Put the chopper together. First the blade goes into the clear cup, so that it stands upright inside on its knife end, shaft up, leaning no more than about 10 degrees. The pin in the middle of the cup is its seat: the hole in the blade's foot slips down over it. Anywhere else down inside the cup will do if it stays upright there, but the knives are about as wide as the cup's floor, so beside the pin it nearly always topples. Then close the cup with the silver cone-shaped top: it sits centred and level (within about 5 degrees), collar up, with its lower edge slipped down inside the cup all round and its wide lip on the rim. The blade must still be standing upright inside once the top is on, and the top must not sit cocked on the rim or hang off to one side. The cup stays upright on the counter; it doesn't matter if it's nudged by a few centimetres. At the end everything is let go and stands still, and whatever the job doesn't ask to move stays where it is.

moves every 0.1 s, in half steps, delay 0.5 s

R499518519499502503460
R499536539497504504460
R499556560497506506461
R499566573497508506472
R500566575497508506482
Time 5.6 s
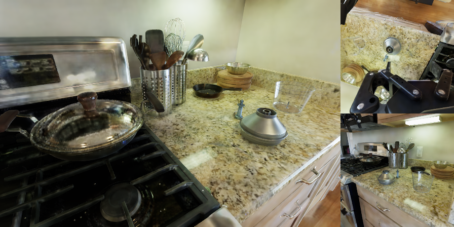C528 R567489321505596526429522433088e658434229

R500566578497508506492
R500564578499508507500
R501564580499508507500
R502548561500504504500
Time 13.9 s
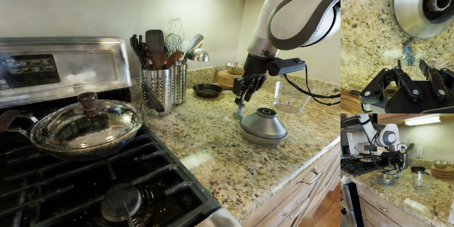C528 R566563392491598517413500451047e621431300

R500500500500500500468
R500500500500500500477
R500500500500500500487
R500500500500500500488
R500500500500500500488
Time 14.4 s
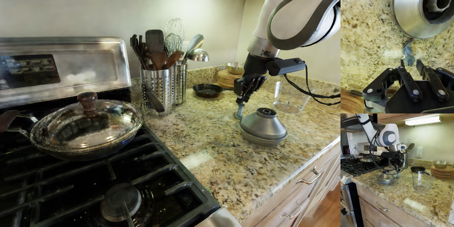C528 R566563392491598517413500451028e621431300

hold
hold
hold
hold
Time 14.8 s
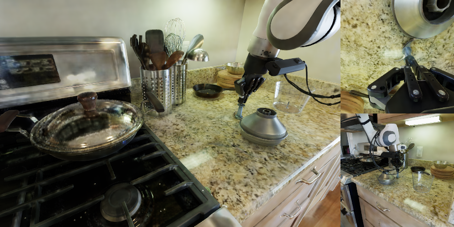C528 R566563392491598517413500451013e621431300

R506474503
R514446504
R533410509
R551382513
R575372520
R592372527
R595400527494496501490
R590428526495496503490
R581450526495496503490
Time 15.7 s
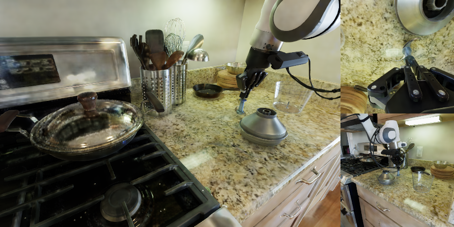C528 R568556393491598518412501452012e623429296

R554470518495494503490
R555480520495494503490
R559484524495494503490
R572484531495494503490
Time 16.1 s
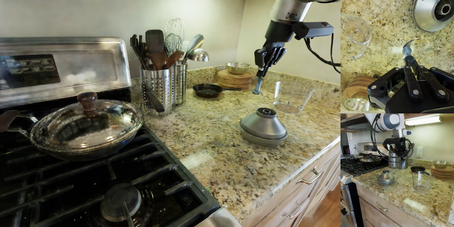C528 R582538397492598519412502453012e629425286

R558484527495494503490
R561488528495494503490
R562492530496494505490
R568496533496494505490
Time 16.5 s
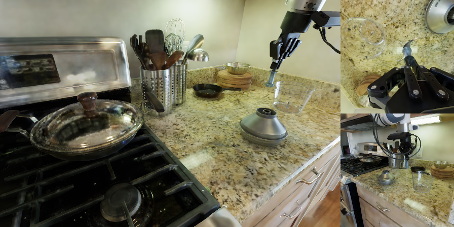C528 R593533400492598519412502453012e632424283

R558498530496494505490
R550500529496494505490
R539502529496494505490
R534506529495494503490
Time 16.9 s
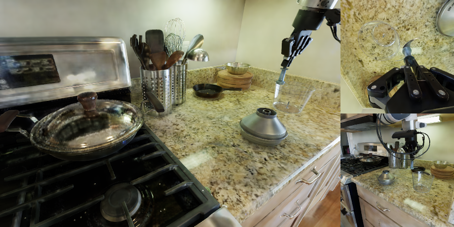C528 R605532404493598518412502453012e634424284

R530506529495494503490
R523508529495496503490
R517508527496496505490
R514508525496494505490
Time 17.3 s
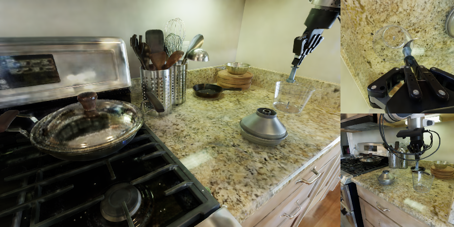C528 R615531406492598519412502453012e635424284

R514506525496494505490
R514506525497494504490
R512506525497494504490
R508506523496494505490
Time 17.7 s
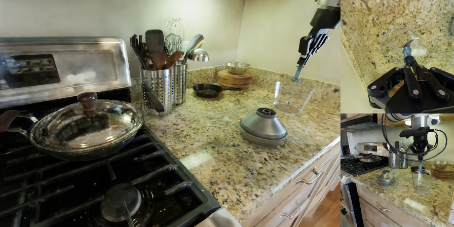C528 R621531408493598518412502453012e636424285

R503506521496496505490
R497506520496496505490
R495504519496494505490
R494504517497494504490
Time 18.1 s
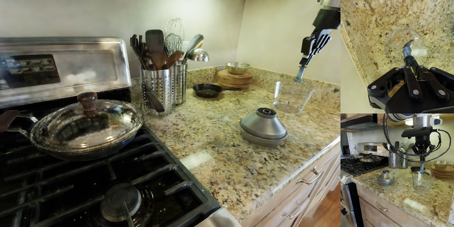C528 R624531409493598518412502453012e636424286

R494504517497494504490
R495504516
R498504513
R498504508
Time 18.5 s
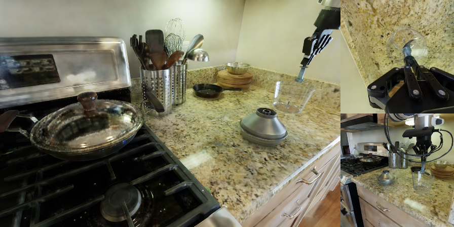C528 R625532410493598518412502453012e636425287

hold
R496500497
R497498495
R500496496
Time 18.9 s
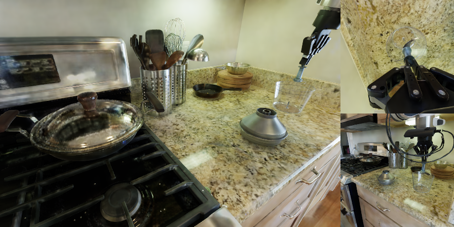C528 R625532411491598517413500451012e636425288

R502496495
R502496495
R500496496
R500496496
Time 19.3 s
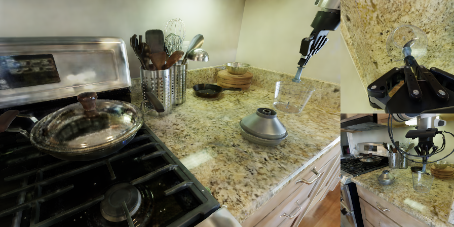C528 R624532412491598517413500451012e636425290

R500496496
R500496496
R500498496
R500500496
R500502496
R500502496
R500502496
R500502496
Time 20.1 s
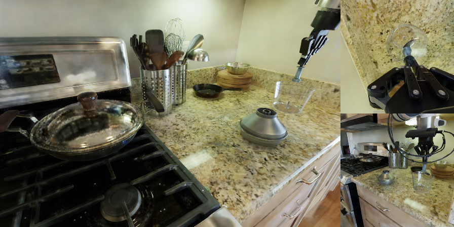C528 R624532412491598517413500451012e636425290

hold
hold
hold
hold
hold
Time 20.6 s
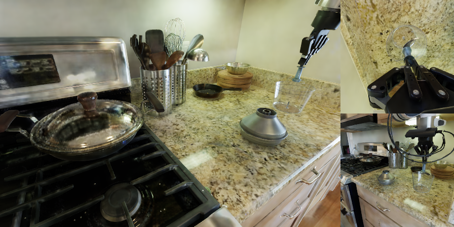C528 R624532412491598517413500451012e636425290

R501528502
R501554502
R502552504
R499562507
R498564513
R499564514
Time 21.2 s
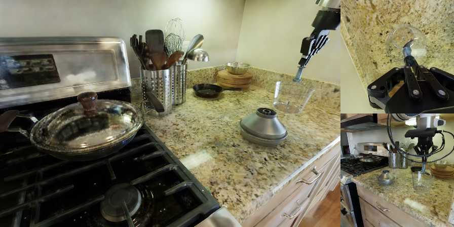C528 R624532411490598516413500451012e636425289

R500550516
R501544518
R500540516
R500538516
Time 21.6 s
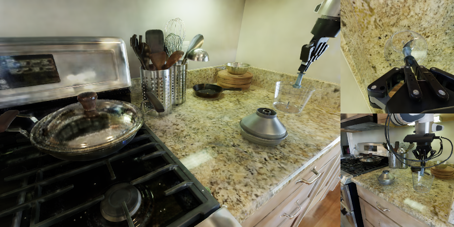C528 R625539410491598516413500451012e636426291

R500536516
R500534516
R499534514
R499532514
